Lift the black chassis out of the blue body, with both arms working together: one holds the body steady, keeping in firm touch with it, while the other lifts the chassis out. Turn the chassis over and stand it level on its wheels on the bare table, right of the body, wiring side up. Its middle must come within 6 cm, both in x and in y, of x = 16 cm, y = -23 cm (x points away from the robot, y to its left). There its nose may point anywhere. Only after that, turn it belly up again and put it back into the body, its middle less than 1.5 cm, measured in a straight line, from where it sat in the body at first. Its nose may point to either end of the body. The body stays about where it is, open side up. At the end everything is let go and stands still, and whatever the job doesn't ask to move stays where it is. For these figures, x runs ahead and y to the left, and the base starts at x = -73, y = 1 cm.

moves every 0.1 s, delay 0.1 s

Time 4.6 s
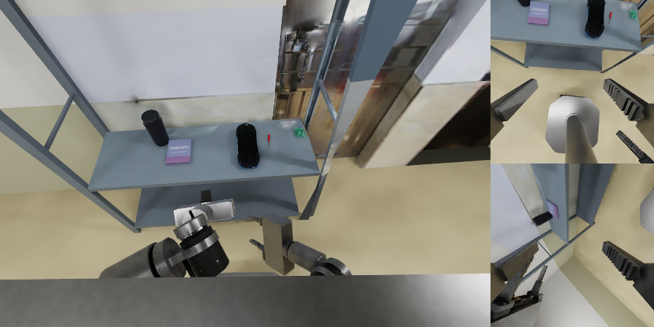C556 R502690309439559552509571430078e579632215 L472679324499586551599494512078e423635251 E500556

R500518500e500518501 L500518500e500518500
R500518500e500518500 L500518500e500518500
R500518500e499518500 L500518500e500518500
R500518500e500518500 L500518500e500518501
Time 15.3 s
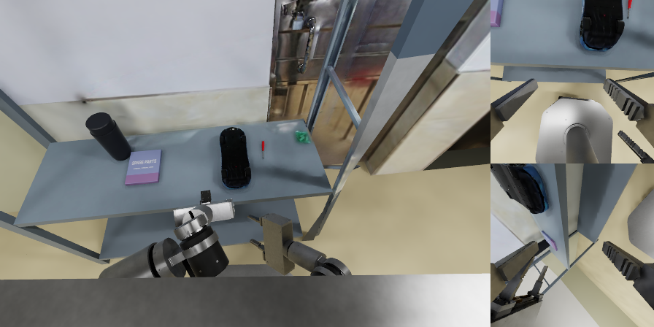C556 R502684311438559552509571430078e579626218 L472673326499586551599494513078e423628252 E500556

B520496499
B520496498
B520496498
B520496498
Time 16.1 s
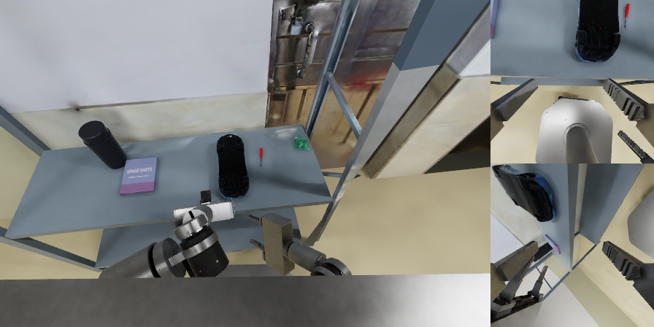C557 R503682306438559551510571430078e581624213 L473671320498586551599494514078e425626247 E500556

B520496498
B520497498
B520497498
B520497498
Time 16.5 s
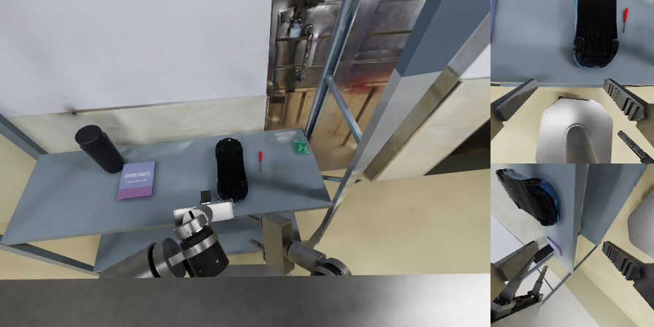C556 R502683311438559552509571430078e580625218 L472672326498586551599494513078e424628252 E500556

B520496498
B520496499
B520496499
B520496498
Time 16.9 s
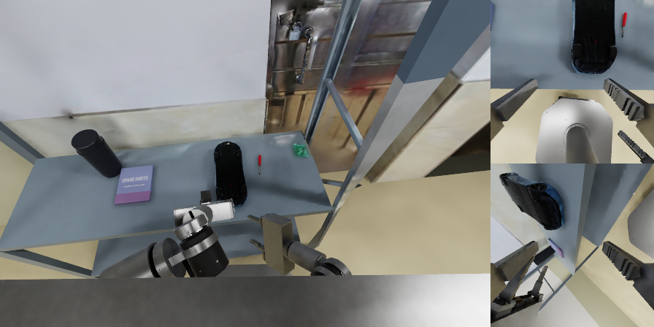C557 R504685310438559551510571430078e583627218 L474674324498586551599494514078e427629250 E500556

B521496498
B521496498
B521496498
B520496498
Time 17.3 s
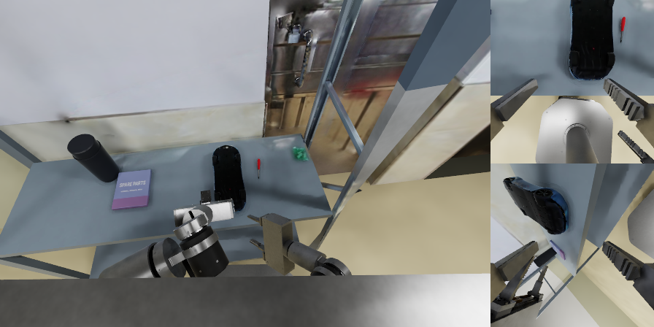C555 R502682313438559552509571430078e580623220 L472670328498586551599494514078e424626254 E500556

B520496498
B520496498
B520497499
B515497499
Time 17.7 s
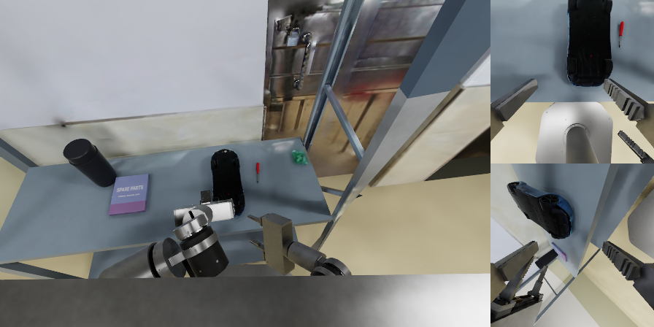C556 R499688313438559552509571430078e577630219 L469677327498586551599494513078e421632253 E500556

B510498499
B506498499
hold
hold
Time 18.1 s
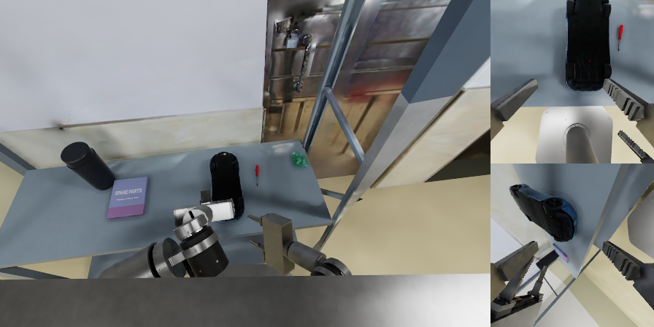C556 R499684310438559552509571430078e576626216 L469673325499586551599494513078e420628251 E500556

hold
hold
R498503502500500500460 L500504502496500500460
R497505504500500500460 L500508505493501500460
R494510507500500500460 L499513510487501500480
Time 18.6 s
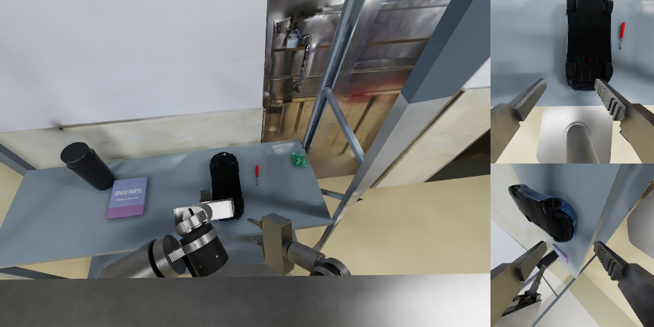C556 R498685310438559552509571430042e576626218 L468674325499589546599494513042e420626256 E500556

R491514509500500500473e502505518 L498518514482501500495
R489516510500500499490 L499518516482501500500
R488516512 L499521513483500501500
R489517511 L499515511489500500500
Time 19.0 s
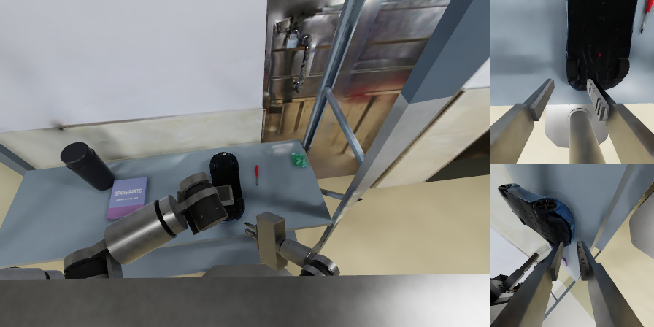C556 R493692314439560552508570429016e576627226 L467684331498598520599499512039e419619272 E500556

R490516510 L499511508494500500500
R491511510 L501507504
R492508509 L500503501
R495505506
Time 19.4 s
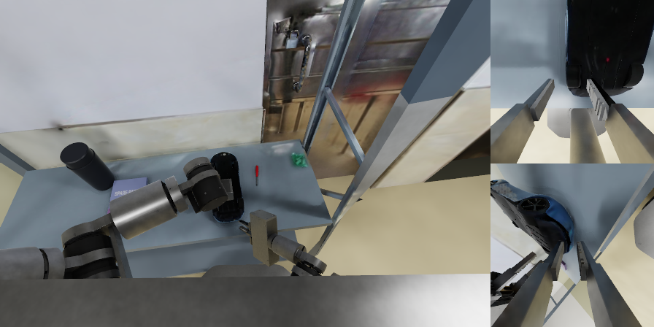C556 R489697318439560552508570429016e575628234 L467687333498599515599500513039e419614280 E500556

R497503504
R498502501 Le495500504
Le495500504
hold
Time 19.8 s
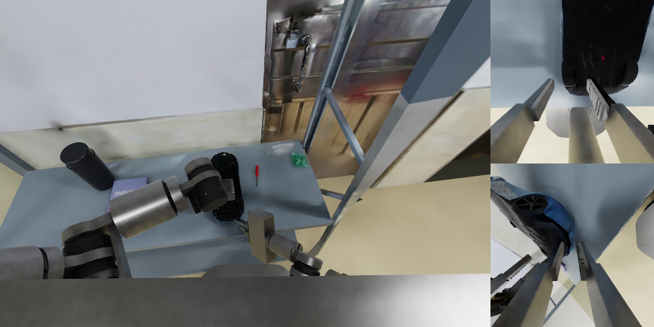C556 R489698319439560552509570429016e575627237 L468686332499599515599499512039e419613281 E500556

hold
hold
hold
hold
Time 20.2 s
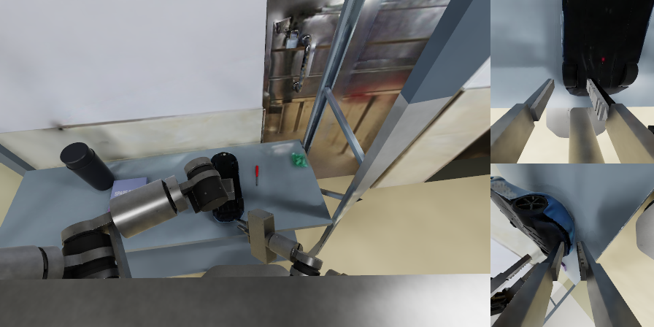C556 R488698319439560552509570429016e575627237 L468686332499599515599499512039e419613281 E500556

hold
hold
L499505501
L498510501501500500500
L499514501
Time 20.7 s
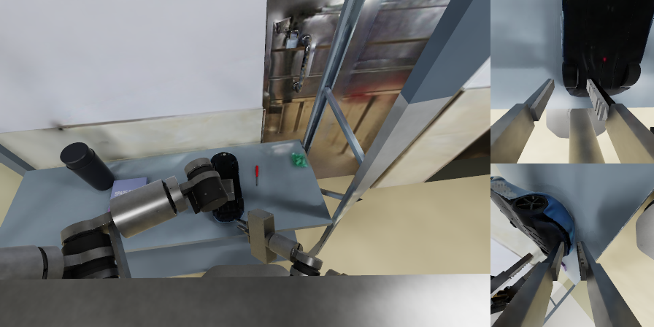C556 R488698319439560552509570429016e575627237 L468688333499599516599499512039e419614281 E500556

L499516502501499500500
L499512502
L500508501
L501504500500500500462
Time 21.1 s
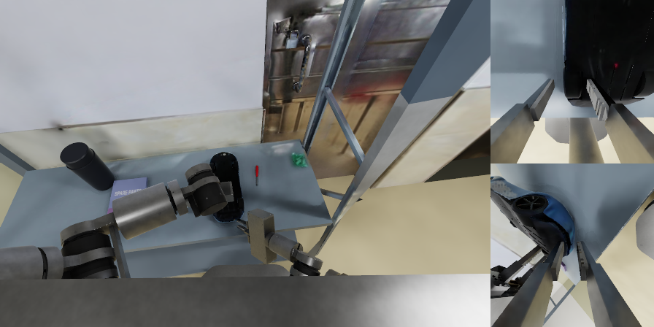C556 R488698319439560552509570429016e575627237 L467693334499599517599499513039e418614281 E500556

L500501500500500500462
L500500500500500500481
L500500500500500500481
L500501500500500500480
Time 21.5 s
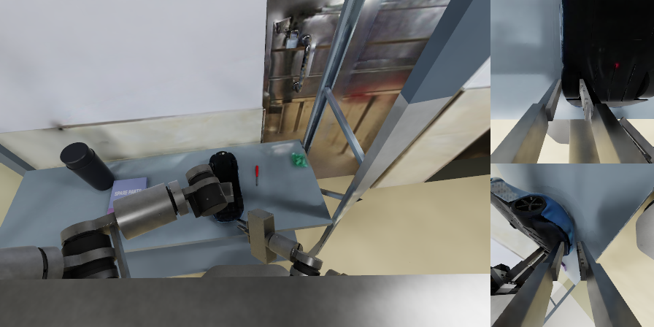C556 R488698319439560552509570429016e575627237 L467693334499599517599499513021e419614281 E500556

L500499500
L500497500
L499498500
L500497500
hold
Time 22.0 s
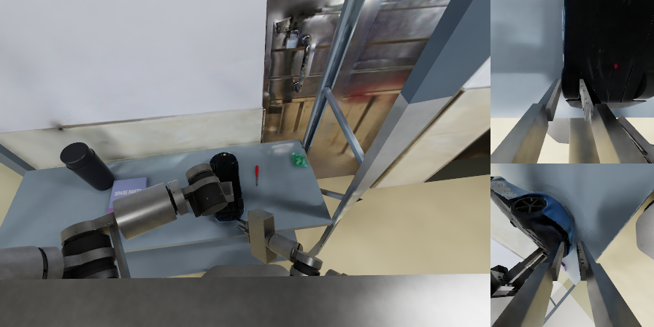C556 R488698319439560552509570429016e575627237 L467692334499599517599499513021e419614281 E500556

hold
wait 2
L500502500
L500504500
L499503500500500500514
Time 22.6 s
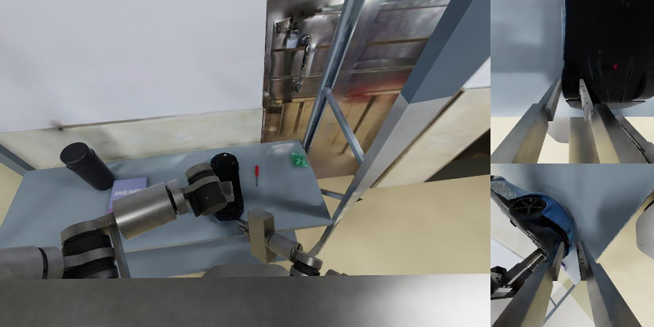C556 R488698319439560552509570429016e575627237 L467692334499598517599499513021e419614281 E500556

L500502500500500500512
L500501500500500500505
hold
hold
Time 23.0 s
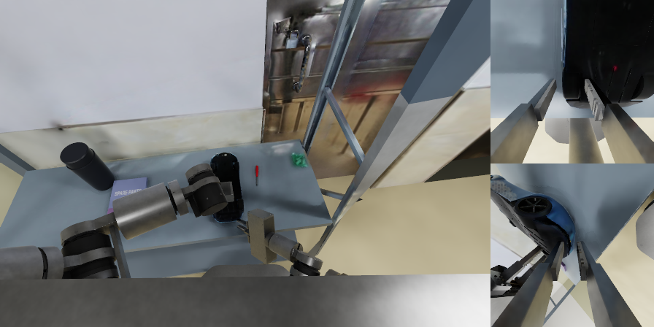C556 R488698319439560552509570429016e575627237 L467693334499599517599499513034e419614281 E500556

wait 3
L500502499499501500500
L501503497
L501503497500502500500
L501503497
L501502498
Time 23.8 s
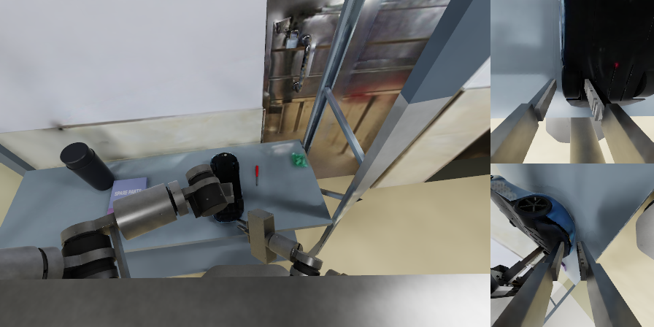C556 R488698319439560552509570429016e575627237 L468693333499599517599499511034e418614281 E500556

hold
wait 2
L500502500498501498500
L500503500496501497500
L500502500498500498467
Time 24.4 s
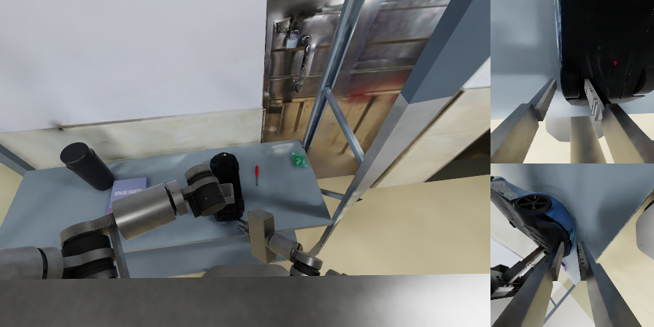C556 R488698319439560552509570429016e575627237 L468694333502599514599497510033e418614281 E500556

L500500500500500499467
L499500500500500500480
L500501500500500500480
L500501500500500500480
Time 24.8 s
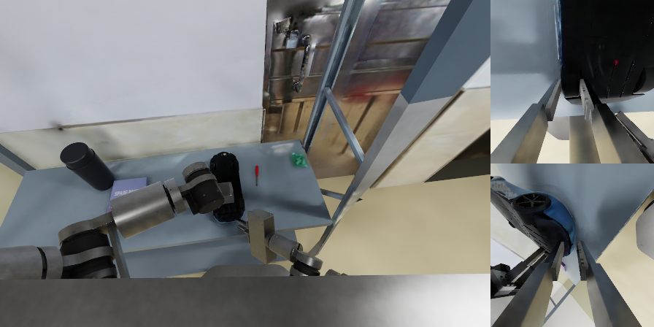C556 R488698319439560552509570429016e575627237 L468694333503599514599496510022e417614281 E500556

L500499500
L500497500
L499497500
L500497501
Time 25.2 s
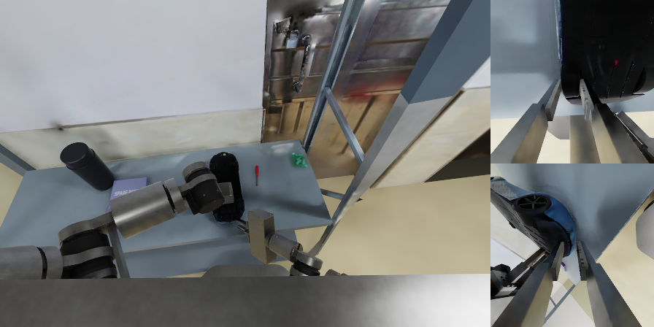C556 R488698319439560552509570429016e575627237 L467693333502599513599496510022e417614281 E500556

hold
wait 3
R499501501 L500498500499500500490
L499496500
R498503501 L500494500498500500490
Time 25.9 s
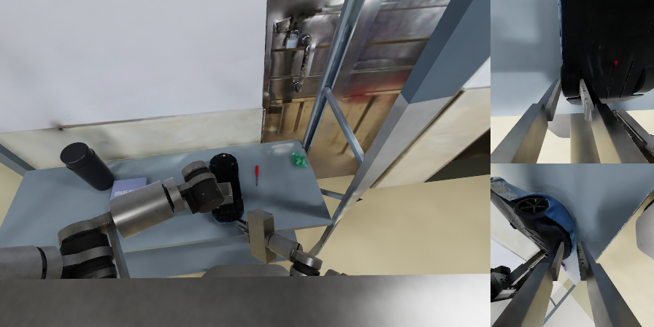C556 R488698319439560552509570429016e575627238 L467693332502599512599497511022e417614281 E500556

R497506501 L500493500497500500490
R496506504 L500495500
R494506505 L500498500499501500490
R493507506 Le497498507
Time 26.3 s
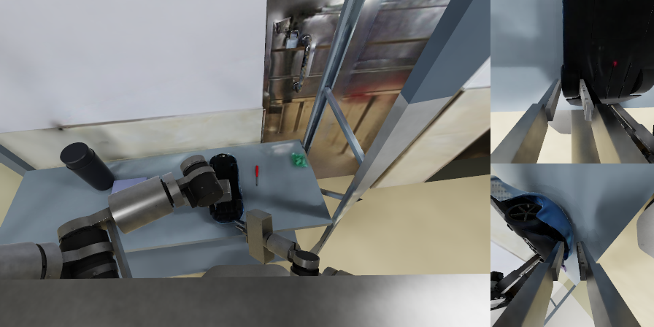C556 R487701320439560551508569428015e574627243 L465691332501600509599498511022e417613283 E500556

R492508507 Le497499506
R494507506
R496506504
R497503502502498500491 L502501499
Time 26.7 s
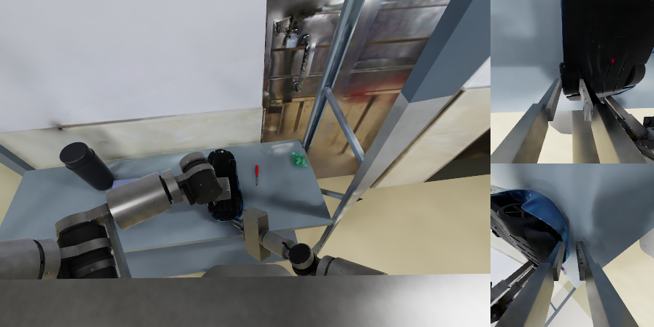C556 R484702322439561551508569428014e574626249 L465690333501600510599498511021e416611284 E500556

R500500500500500500491 L500500500 B500500500
R500500500 L500500500
hold
hold
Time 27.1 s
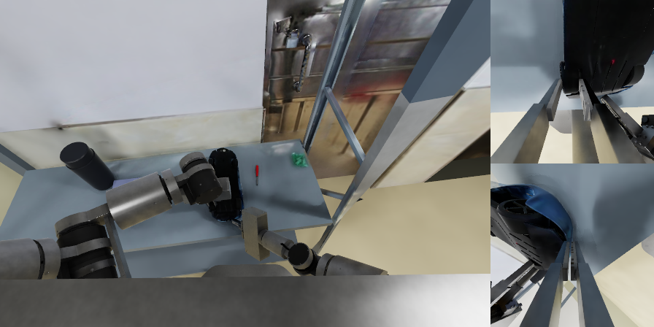C556 R484702322439560552508569428003e574625250 L466689333501600509599498510020e416612284 E500556

hold
hold
hold
R500501500500500500506
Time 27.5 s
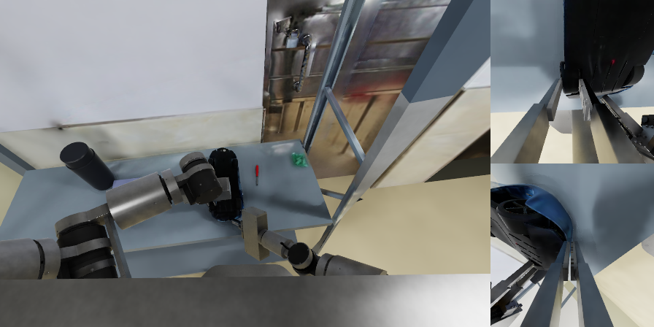C556 R484702322439561551508569428002e574625250 L466689333501600509599498510020e416612284 E500556

R501501500500500500506
R502500498
R503500497 L500502500
R504498496499500500509e512504500 L501503500
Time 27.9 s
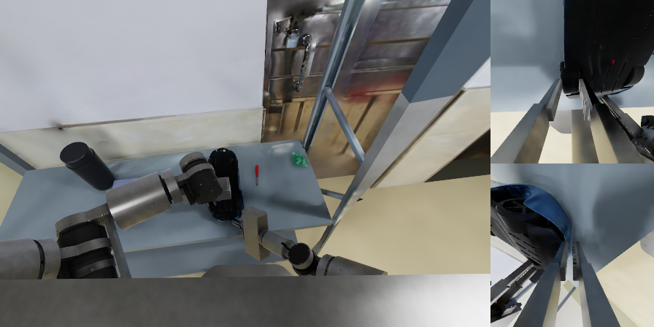C556 R484701322439560551508569428006e575626250 L466689333502600509599497510020e416611284 E500556

R505496496499500500509e516504503 L501504501
R505496494499501499500 L501504501
R507497494500502498500 L501504501
R505495494501503497500 L500504501
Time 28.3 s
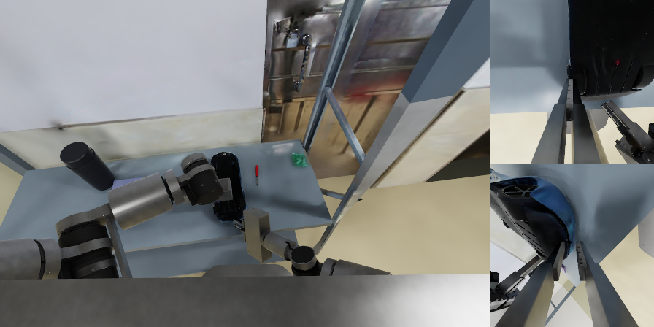C556 R486699320440561552509570429014e580627249 L467691333502600509599497510000e417611284 E500556

R505495495501504495500 L500503501
R504496497501504495500e503501503 L500502501
R502498497501503497500e502500505
R503500500
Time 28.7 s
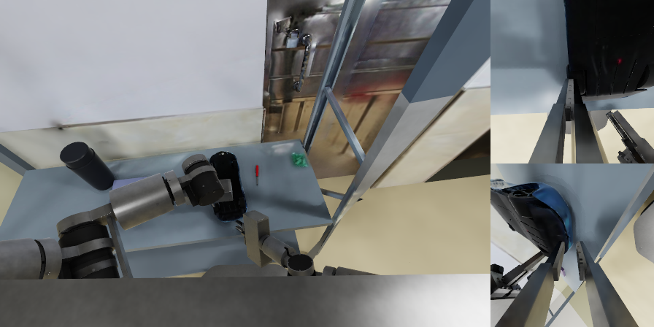C556 R487697318447564556510571430014e581628249 L467692333502600509599497510000e417611284 E500556

hold
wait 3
L500499501
L501498500
L502498499502498501537
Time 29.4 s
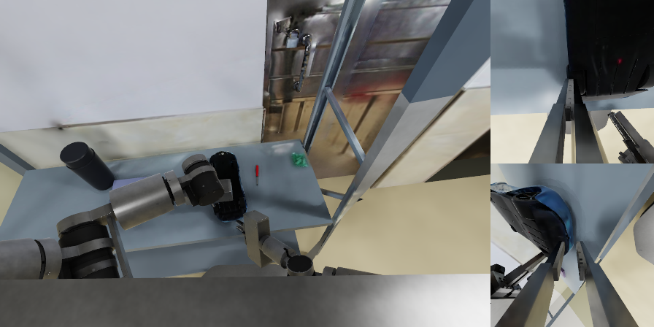C556 R488697318447564556510570430015e582628249 L467692333502600509599497510000e418611284 E500556

L503499498503496501537
L504500498503495501520
L504501498504495502500
L503501498503497501500
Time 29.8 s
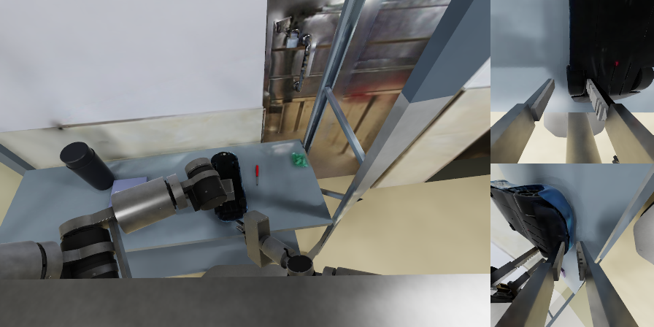C556 R488697318447564556510570430015e582628249 L469691333499599515599498517038e418612283 E500556

L501501499
hold
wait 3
L501502500499500502500
L502502500499500503500
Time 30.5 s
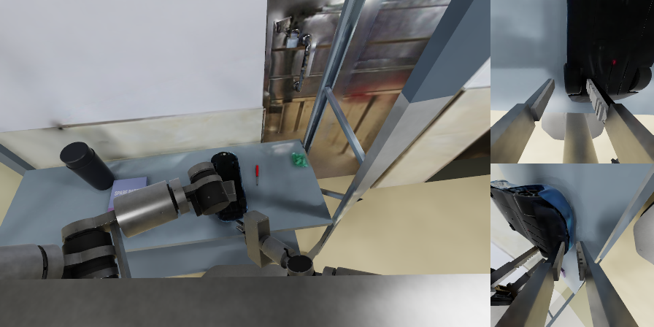C556 R488697318447564556510570430015e582628249 L469692331497599514598500518038e420611283 E500556

L502502501
L503503501500500502500
L501504501e503490510
L500503502
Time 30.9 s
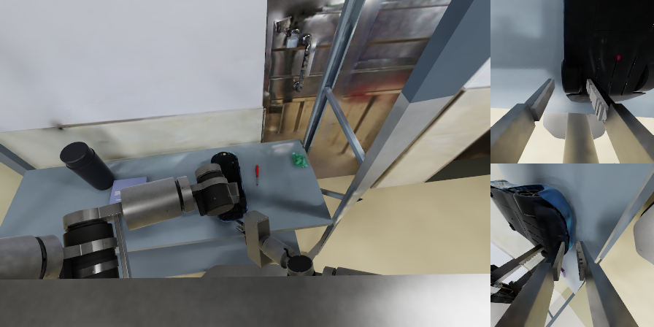C556 R488697318447564556510570430015e582628249 L470693332495599514598503518038e421608286 E500556

hold
hold
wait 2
L500501500501500500500
L500501501503500500500
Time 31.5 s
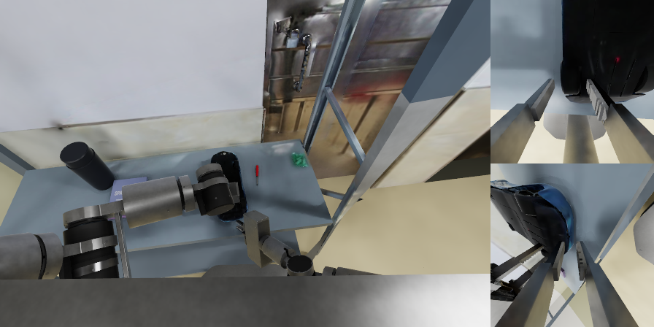C556 R488697318447564556510570430015e582628249 L470693332495599515598503518038e421607287 E500556

L500501501502500500463
L500501500500500500463e502505495
L500501500500500500481e502505495
L500501500501500500481
